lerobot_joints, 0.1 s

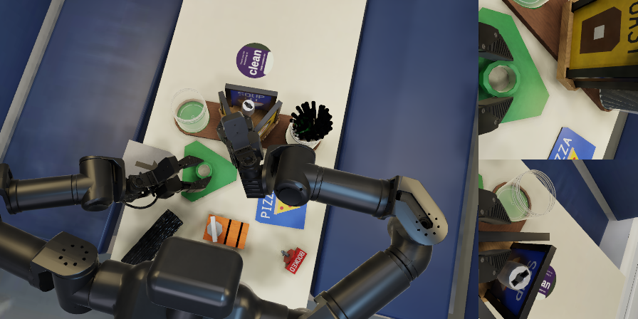R joints -94 -44 94 -130 -124 20 -60, 442 20 206, 60 37 -71, 54 -84 1, 35. L joints -51 80 -85 -143 68 27 19, 317 86 35, 45 -55 -71, -78 -63 0, 50. Camera 166 -68 1259, 17 4 -98, 22 -98 -1
{"right_j1.pos": -93.5, "right_j2.pos": -44.1, "right_j3.pos": 93.7, "right_j4.pos": -130.5, "right_j5.pos": -124.3, "right_j6.pos": 20.1, "right_j7.pos": -60.1, "right_grip.pos": 33, "left_j1.pos": -51.0, "left_j2.pos": 79.8, "left_j3.pos": -84.9, "left_j4.pos": -142.6, "left_j5.pos": 67.8, "left_j6.pos": 26.6, "left_j7.pos": 18.6, "left_grip.pos": 46}

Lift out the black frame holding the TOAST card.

{"right_j1.pos": -92.7, "right_j2.pos": -43.6, "right_j3.pos": 94.3, "right_j4.pos": -129.8, "right_j5.pos": -123.2, "right_j6.pos": 19.7, "right_j7.pos": -59.6, "right_grip.pos": 31, "left_j1.pos": -51.0, "left_j2.pos": 79.8, "left_j3.pos": -84.9, "left_j4.pos": -142.6, "left_j5.pos": 67.8, "left_j6.pos": 26.6, "left_j7.pos": 18.6, "left_grip.pos": 28}
